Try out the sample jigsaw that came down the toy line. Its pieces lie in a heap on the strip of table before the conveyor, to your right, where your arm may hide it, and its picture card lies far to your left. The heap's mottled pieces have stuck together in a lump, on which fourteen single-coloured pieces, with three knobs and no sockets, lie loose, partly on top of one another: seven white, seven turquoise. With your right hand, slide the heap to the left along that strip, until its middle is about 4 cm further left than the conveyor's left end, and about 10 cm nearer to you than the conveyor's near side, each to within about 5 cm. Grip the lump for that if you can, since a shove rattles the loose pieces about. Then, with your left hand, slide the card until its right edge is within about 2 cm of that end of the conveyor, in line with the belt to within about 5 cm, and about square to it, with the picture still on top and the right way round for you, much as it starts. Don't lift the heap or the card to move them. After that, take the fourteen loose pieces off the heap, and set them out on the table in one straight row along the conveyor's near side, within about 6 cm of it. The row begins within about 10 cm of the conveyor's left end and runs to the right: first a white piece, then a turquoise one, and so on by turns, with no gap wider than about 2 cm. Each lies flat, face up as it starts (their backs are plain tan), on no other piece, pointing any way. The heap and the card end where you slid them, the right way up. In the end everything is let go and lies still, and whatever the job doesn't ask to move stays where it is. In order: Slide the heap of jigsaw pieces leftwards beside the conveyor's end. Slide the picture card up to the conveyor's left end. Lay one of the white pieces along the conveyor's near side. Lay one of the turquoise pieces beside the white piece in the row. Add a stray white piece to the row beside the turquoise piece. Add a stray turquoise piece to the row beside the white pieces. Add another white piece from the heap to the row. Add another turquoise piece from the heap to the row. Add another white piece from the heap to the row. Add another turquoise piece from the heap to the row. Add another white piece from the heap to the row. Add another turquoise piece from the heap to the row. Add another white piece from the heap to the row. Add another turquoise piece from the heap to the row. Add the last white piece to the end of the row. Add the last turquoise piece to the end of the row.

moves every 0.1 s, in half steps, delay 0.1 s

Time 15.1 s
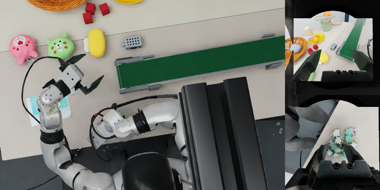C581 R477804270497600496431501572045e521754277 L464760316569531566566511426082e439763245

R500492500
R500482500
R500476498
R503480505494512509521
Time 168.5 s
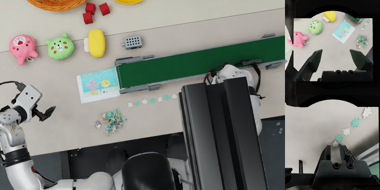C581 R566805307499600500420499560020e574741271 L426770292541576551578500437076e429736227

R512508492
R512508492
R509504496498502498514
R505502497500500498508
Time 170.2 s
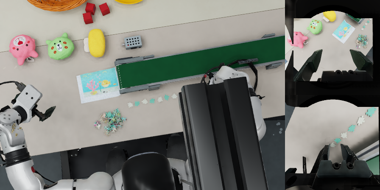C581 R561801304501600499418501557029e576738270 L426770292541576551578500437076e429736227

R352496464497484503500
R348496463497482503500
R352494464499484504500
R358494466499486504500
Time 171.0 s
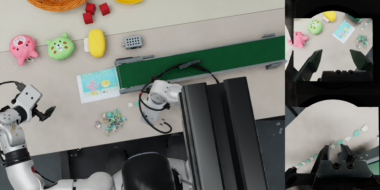C581 R510801291499600497407500536029e555742282 L426770292541576551578500437076e429736227

R363492473499490504500
R363492473500490502500
R376492478500488502500
R391492481499488504500
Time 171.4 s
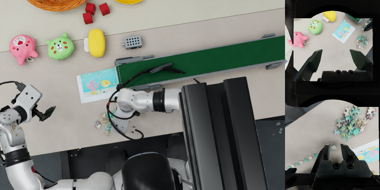C581 R486801284498600496404499527029e534745283 L426770292541576551578500437076e429736227

R425498489499490504500
R446502492499492504500
R473500500
R484496498
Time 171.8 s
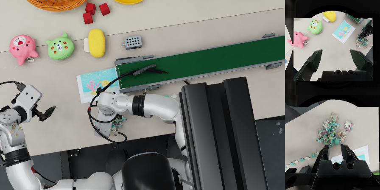C581 R473802282498600495402499522029e521747279 L426770292541576551578500437076e429736227

R492494500
R491494496
R491494496
R491494494
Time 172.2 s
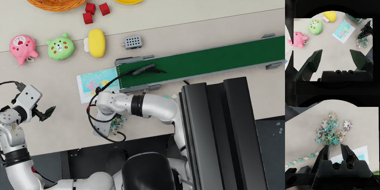C581 R473802282497600495402499522029e520747278 L426770292541576551578500437076e429736227

R493494496
R497496497
hold
hold
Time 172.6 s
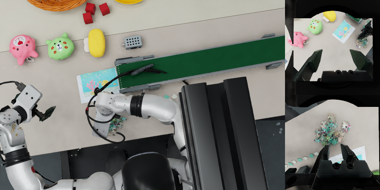C581 R472801282497600495402498521029e519747278 L426770292541576551578500437076e429736227

hold
R500510500
R500522498
R500524498
R504520501
R503512503
R504508501
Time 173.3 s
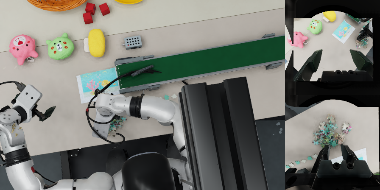C581 R472804281496600495402497521029e519748277 L426770292541576551578500437076e429736227

R502506500
R502506498
R502506498
R504506499
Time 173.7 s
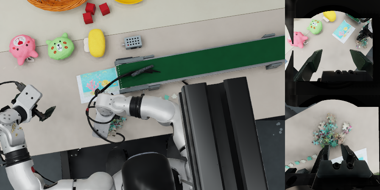C581 R472804281496600495402497520029e519748277 L426770292541576551578500437076e429736227

R502504500
hold
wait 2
R500500500500500498495
R500500500500500498495
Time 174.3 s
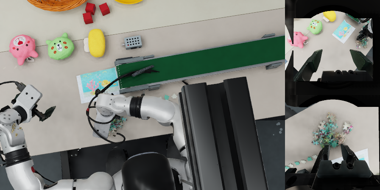C581 R472805281497600495402498521028e519748277 L426770292541576551578500437076e429736227

R502500500500500498494
R502498500500500500494
R502498500500500500494
R500498500500500500494
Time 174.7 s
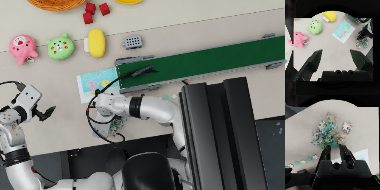C581 R472805281497600495402498521019e519749277 L426770292541576551578500437076e429736227

R500500500500500500494
R500500500500500500494
R500494500500500500495
R500490502500500500495
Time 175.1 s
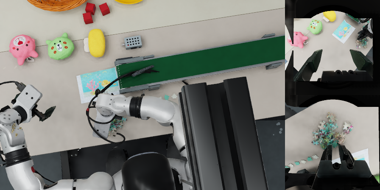C581 R472805281497600495402498521016e519748277 L426770292541576551578500437076e429736227

R498490500500500500507
R498494500
R498496498
R498498498
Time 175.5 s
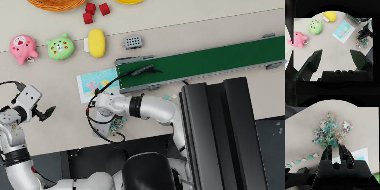C581 R472804282498600496402499521016e519748277 L426770292541576551578500437076e429736227

hold
hold
hold
R502488500
R506476501
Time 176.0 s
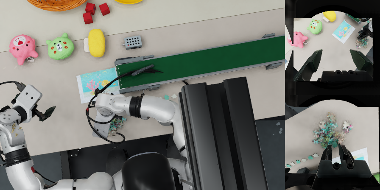C581 R472804282497600496402498521016e520747278 L426770292541576551578500437076e429736227

R537478508500504500500
R565484513500506500500
R605494518498506498500
R626500516498502498500
